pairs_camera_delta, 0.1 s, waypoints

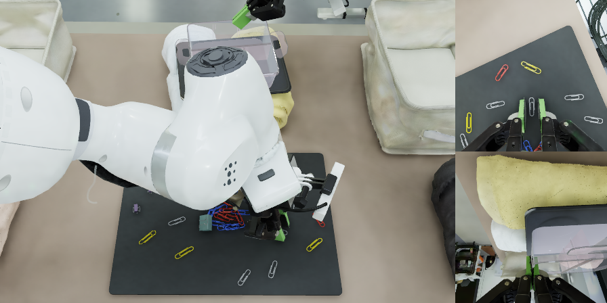R 27 -241 846, -64 52 56, 13 80 -59, 3. L 84 122 747, 30 65 70, -40 75 -53, 20. Camera 701, 1 -57 -82

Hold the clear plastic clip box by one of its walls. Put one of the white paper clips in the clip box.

R: position x=+0 y=+0 z=+0 rotation rx=-0.2 ry=+0.0 rz=+0.1 grip=-3 | L: position x=+1 y=-1 z=+1 rotation rx=+0.1 ry=+0.4 rz=+0.5 grip=-20
